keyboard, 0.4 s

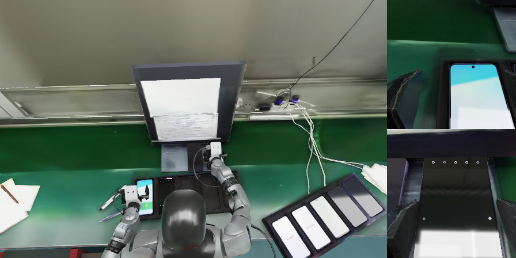R 86 1060 566, -5 60 80, 100 1 5, 76. L -266 1011 365, -8 42 90, 100 0 9, 79. Camera 1086, -1 83 56, 100 2 0

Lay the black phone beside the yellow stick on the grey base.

R> r2 w1 z4
